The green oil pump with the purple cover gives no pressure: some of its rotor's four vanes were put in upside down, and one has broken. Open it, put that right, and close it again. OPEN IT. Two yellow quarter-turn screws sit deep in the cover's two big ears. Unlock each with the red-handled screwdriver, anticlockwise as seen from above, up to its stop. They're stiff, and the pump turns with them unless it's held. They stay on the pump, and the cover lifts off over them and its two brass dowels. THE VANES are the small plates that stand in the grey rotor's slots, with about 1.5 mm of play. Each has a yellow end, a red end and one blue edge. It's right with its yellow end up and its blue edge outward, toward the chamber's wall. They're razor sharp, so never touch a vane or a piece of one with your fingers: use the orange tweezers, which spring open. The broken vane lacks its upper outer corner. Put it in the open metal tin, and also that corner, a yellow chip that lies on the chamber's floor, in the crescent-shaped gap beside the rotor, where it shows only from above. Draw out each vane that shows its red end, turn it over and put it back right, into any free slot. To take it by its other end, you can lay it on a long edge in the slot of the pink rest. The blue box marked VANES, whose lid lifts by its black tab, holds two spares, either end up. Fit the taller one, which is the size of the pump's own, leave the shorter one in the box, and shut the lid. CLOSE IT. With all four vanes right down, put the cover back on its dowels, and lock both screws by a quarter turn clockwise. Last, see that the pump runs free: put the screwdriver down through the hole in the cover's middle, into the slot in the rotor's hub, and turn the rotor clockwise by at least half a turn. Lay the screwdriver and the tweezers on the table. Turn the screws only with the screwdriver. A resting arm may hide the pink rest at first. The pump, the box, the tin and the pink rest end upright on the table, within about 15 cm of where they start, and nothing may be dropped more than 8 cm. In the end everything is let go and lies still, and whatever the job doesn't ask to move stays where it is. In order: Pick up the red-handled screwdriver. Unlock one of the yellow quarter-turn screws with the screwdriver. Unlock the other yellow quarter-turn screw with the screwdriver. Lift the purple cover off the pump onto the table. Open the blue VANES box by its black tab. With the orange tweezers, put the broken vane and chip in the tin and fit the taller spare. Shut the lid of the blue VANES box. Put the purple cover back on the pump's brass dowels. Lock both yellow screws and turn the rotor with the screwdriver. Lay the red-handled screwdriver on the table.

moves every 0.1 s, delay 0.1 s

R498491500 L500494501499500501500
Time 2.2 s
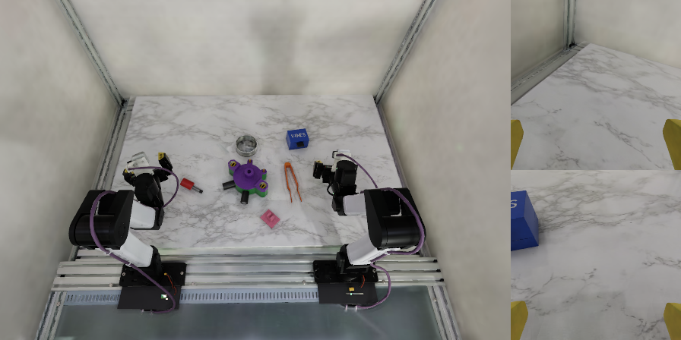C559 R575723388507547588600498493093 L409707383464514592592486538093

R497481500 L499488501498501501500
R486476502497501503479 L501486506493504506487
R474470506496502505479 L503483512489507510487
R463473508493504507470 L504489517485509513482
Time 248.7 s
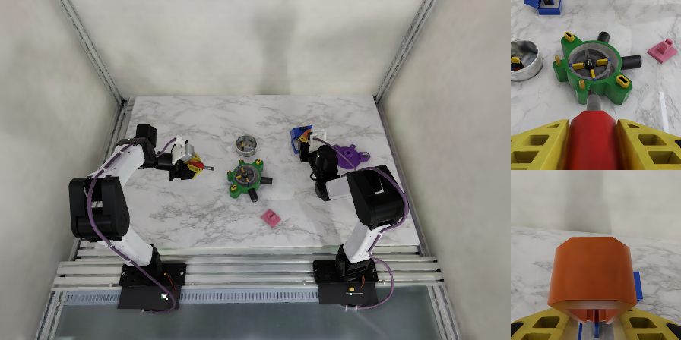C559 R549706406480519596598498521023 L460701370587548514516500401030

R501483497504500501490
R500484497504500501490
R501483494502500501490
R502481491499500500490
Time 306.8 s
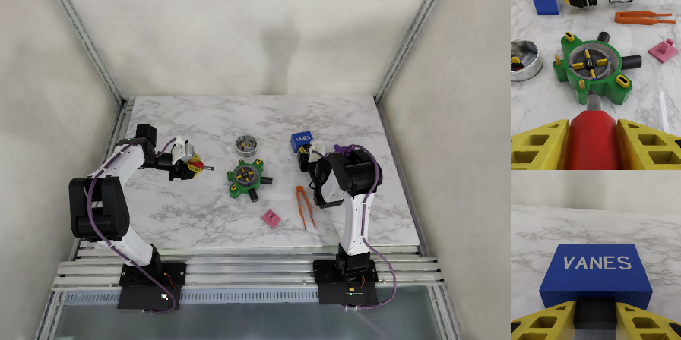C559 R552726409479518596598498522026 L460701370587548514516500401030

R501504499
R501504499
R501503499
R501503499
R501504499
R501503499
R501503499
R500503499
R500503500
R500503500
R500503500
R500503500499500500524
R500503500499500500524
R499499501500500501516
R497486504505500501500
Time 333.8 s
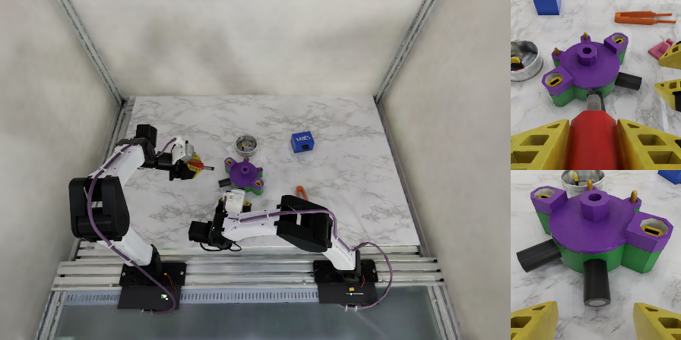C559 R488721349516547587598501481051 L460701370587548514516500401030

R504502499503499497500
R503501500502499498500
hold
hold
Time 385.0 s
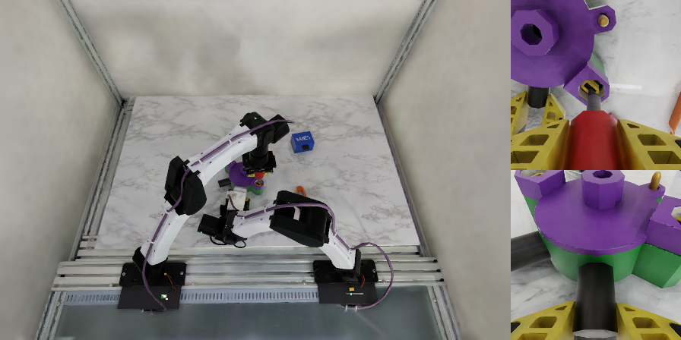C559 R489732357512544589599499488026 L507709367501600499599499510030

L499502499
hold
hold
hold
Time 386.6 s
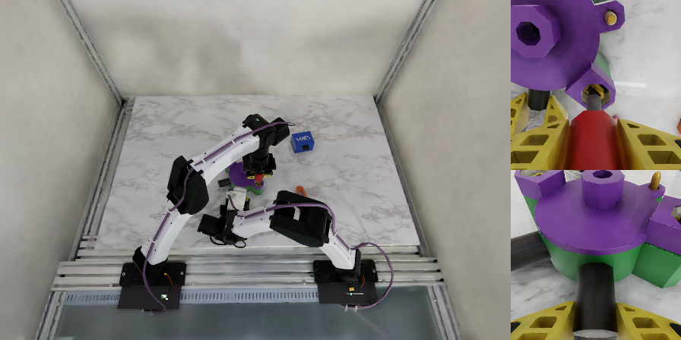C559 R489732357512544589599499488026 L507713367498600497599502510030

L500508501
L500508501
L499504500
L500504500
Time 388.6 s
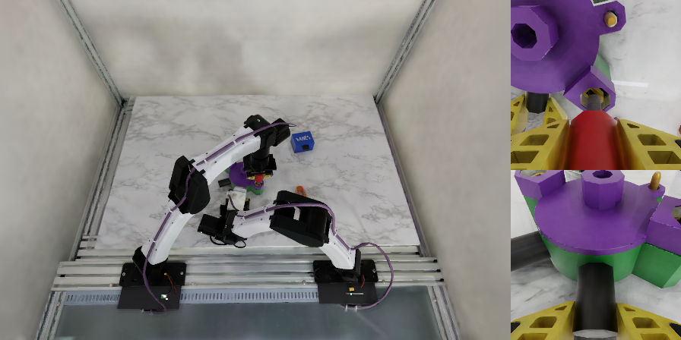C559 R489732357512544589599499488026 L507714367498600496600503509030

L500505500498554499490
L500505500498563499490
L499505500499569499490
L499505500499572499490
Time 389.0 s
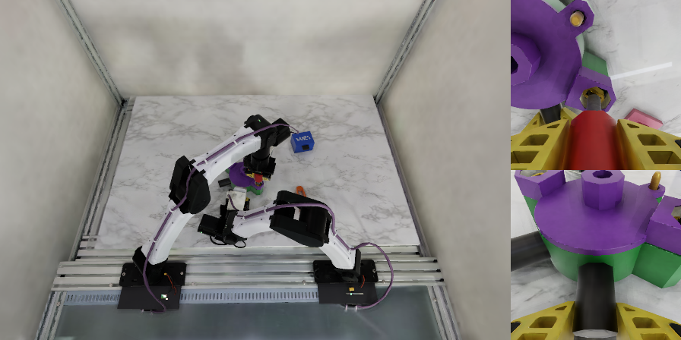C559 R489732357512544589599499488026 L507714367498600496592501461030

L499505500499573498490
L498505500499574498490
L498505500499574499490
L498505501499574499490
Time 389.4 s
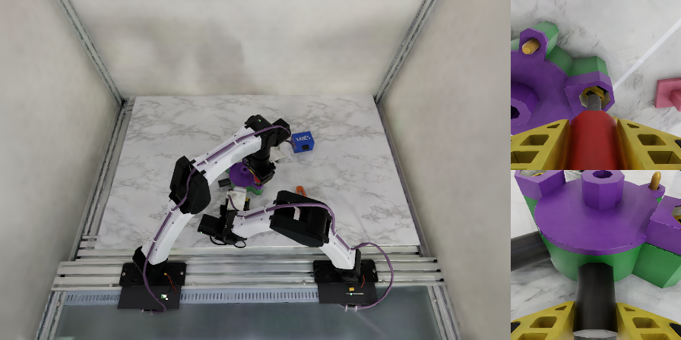C559 R489732357512544589599499488026 L507714366498600497550498413030

L498505501499574499490
L498505501499575498490
L498505502499556499490
L498505502500537500490
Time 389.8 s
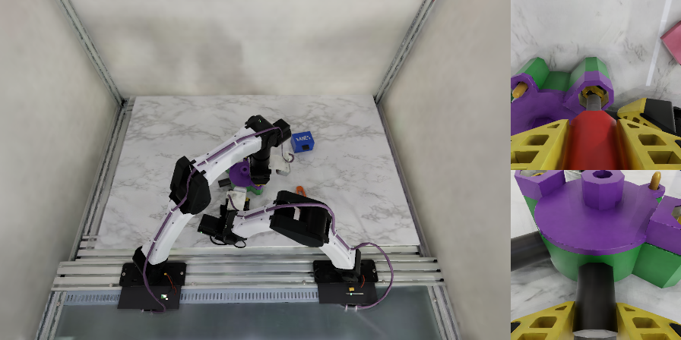C559 R489732357512544589599499488026 L507714366498600497492497400030

L498505502500513500490
L498505502500499501490
L498505502500488501490
L498505502500479501490
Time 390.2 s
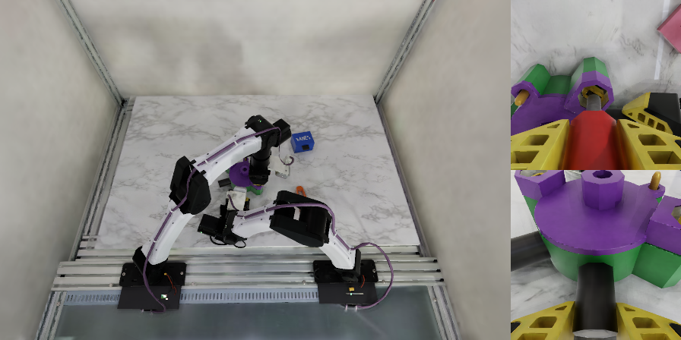C559 R489732357512544589599499488026 L507714366498600497494497400030

L497505502500483501490
L498505502500488501490
L498499502501493500490
L498493503502496498490
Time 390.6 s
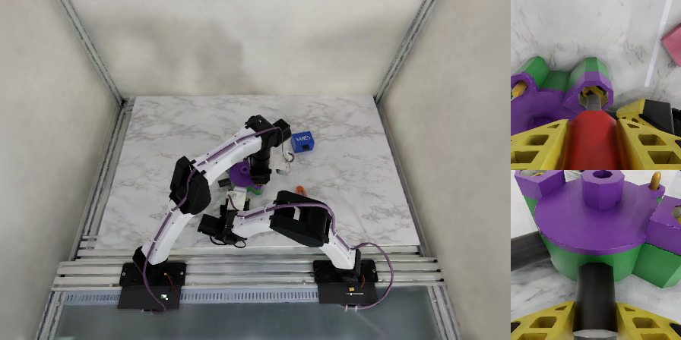C559 R489732357512544589599499488026 L507714366498600497507497400030

L498489503503498497490
L498485503504499496490
L498483503505499495490
L498481503505499495490
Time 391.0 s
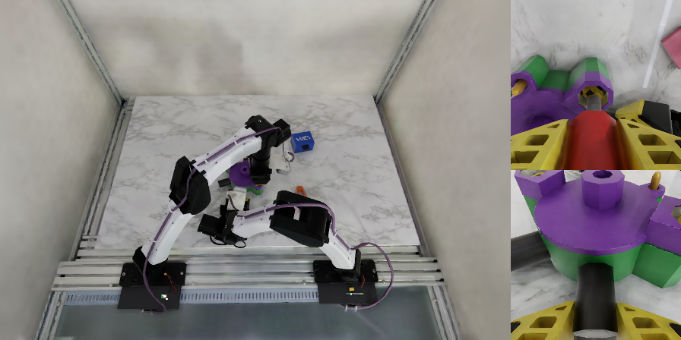C559 R489732357512544589599499488026 L507714366499600497508497400030

L498479503505499495490
L499477504505499495490
L499475504505499495490
L499474504506499494490
L499474504506499494490
L499474504506499494490
L499474504506499494490
L499474504506499494490
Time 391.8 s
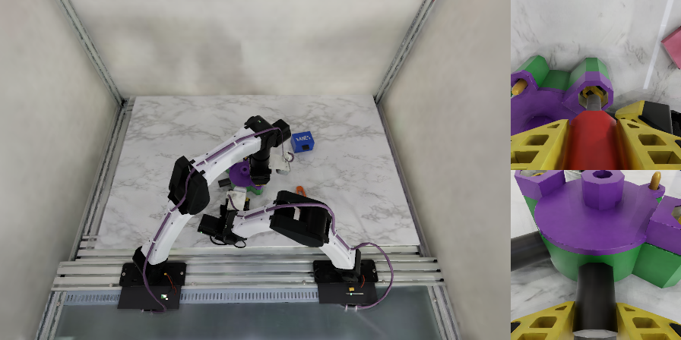C559 R489732357512544589599499488026 L507714365499600498508498400030

L499474504505499494490
L499476504505499495490
L500483503504500496490
L500492502502500498490
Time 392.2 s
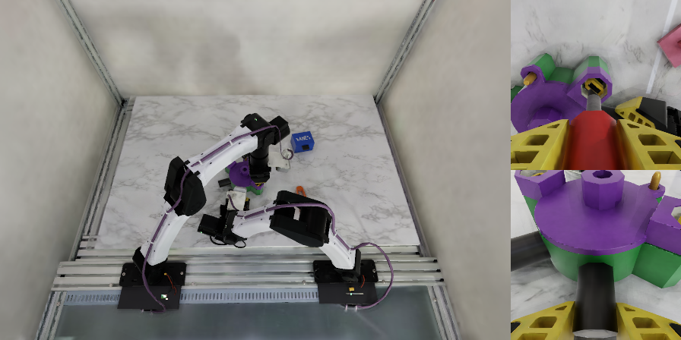C559 R489732357512544589599499488026 L507707366504600502508501400030

L500499502
L499503501
L499503501
L499503501
L499503501
L499503501
L500503501
L500503501
L499503501
L499503501
L499503501
L500503501
L500503500
L500503500
L500503500
L500503500
L500502500
L498502504500493500490
L495500508500485499490
L493499510500478499490
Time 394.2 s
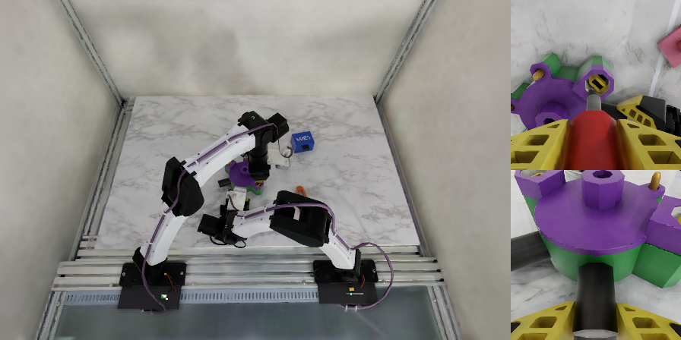C559 R489732357512544589599499488026 L507706367505600503512502401030

L492498511500474498490
L493497510500472498490
L494496509501472498490
L494496509501472497490
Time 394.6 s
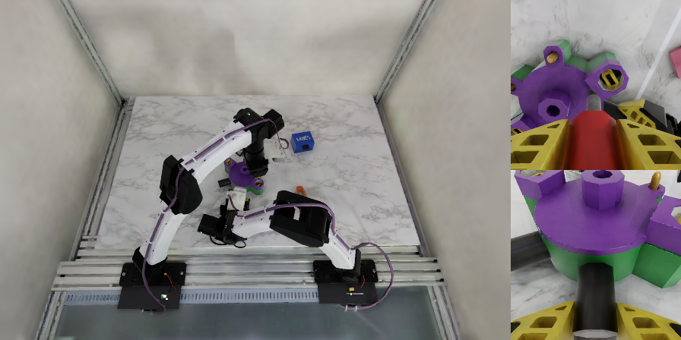C559 R489732357512544589599499488026 L504706370505600503535501406030

L494495509501473497490
L493494509501472497490
L493491509502472496490
L493490508502472496490
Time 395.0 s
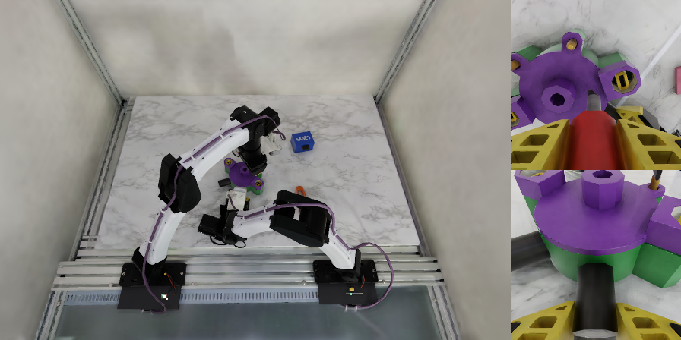C559 R489732357512544589599499488026 L502707373504600504558501418030

L492489507502473496490
L492486508503473496490
L490484508503472495490
L489483509504471495490
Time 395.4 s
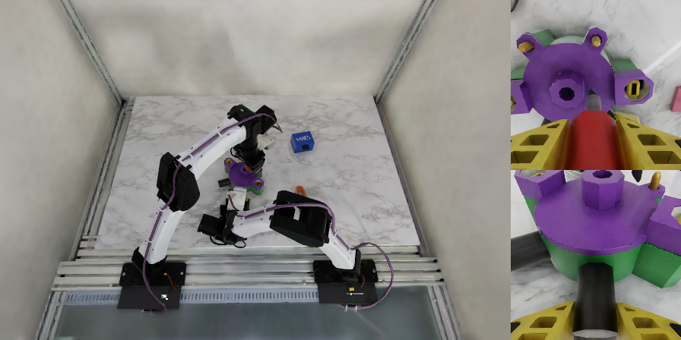C559 R489732357512544589599499488026 L499708375503600503576500435030

L489482508504472495490
L492480507505478495490
L491482507505484496490
L490485508504488498490
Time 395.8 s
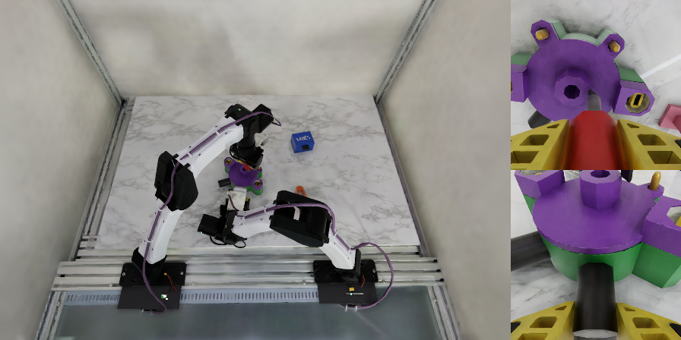C559 R489732357512544589599499488026 L498709376504600503587498451030

L489488509504491499490
L488490510504492500490
L487492510504493500490
L488492510504494501490
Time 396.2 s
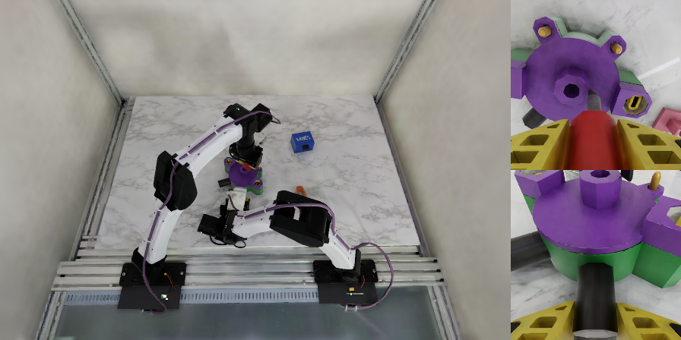C559 R489732357512544589599499488026 L498708376506600503589496455030

L488492510505494501490
L487492509505495502490
L488492510505495502490
L487492509505495502490
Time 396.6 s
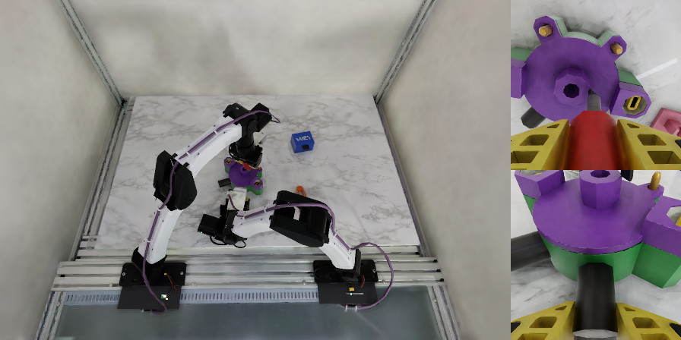C559 R489732357512544589599499488026 L498708376506600502590495456030

L487492509505496502490
L487492509505496502490
L488492509505497502490
L493493506503498501490
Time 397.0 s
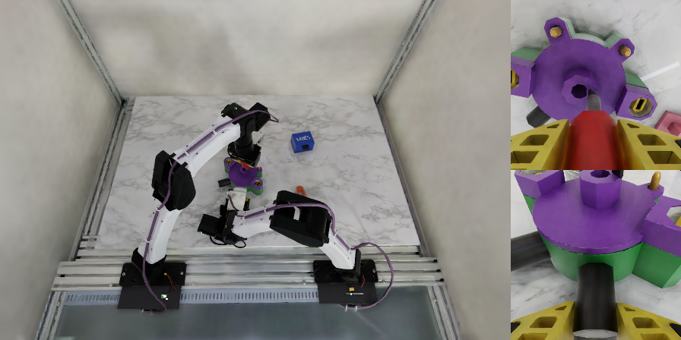C559 R489732357512544589599499488026 L493708380502600506592501461030

L507493495
L515494489499503496490
L516494489499504496490
L514495491499503496490
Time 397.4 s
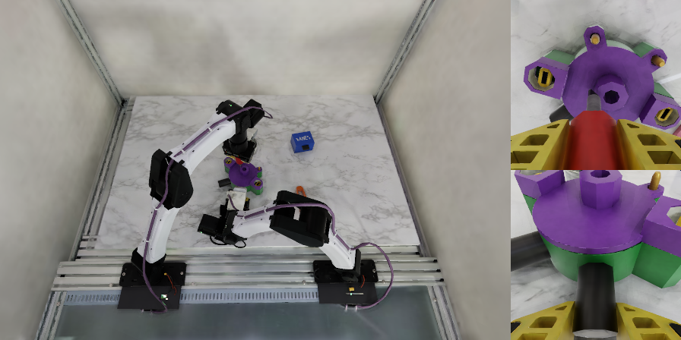C559 R489732357512544589599499488026 L492708381500600508592503462030

L509496494499502496490
L505498498499501497490
L503499499
L501500500
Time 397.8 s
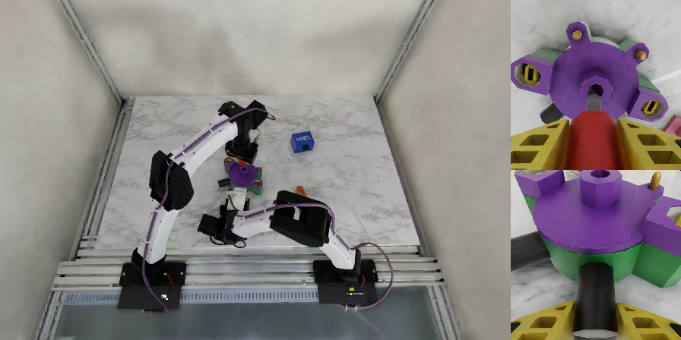C559 R489732357512544589599499488026 L494707379503600508592500460030

hold
hold
hold
hold
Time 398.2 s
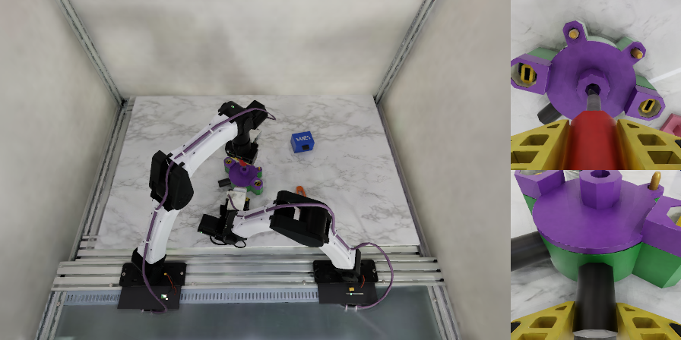C559 R489732357512544589599499488026 L494707379503600507592500460030

L501500501
L502500500
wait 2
L500504501
L500507501499500501490
L500509500
L500512500498500502490
L500515500497500502490
L500517500497500503490
L500520500496500503490
L500522500495500504490
L500524500495500504490
L500527500495500505490
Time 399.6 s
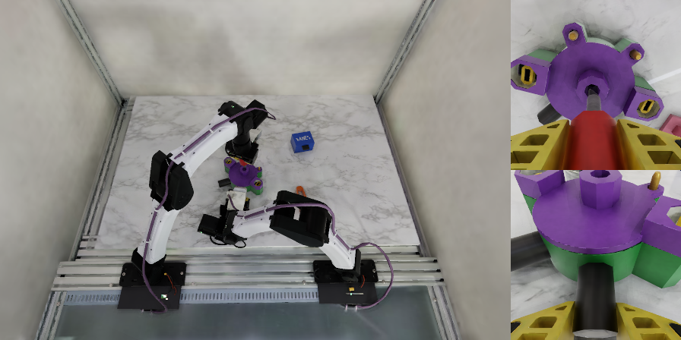C559 R489732357512544589599499488026 L495706379504600508592499460030

L500529500494500505490
L499530500494500505490
L500530500494500505490
L500529500494500505490
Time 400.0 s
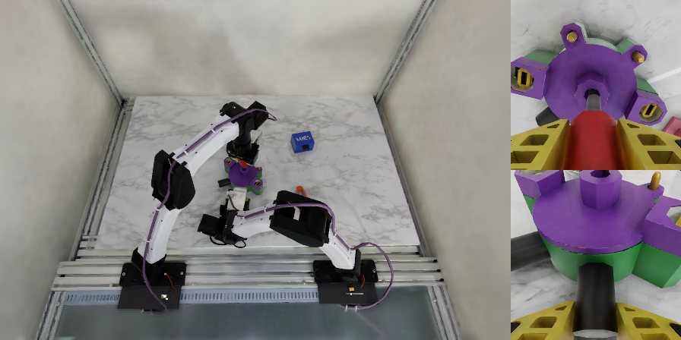C559 R489732357512544589599499488026 L495709379503600506592500460030

L499530500494500505490
L499531500494500506490
L499530500494500505490
L499528500495500505490
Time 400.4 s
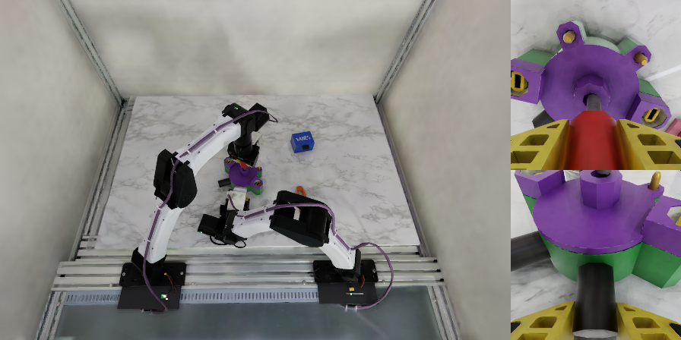C559 R489732357512544589599499488026 L495711380502600504592500460030

L499527500495500505490
L499527500495500505490
L499527500495500505490
L499527500495500505490
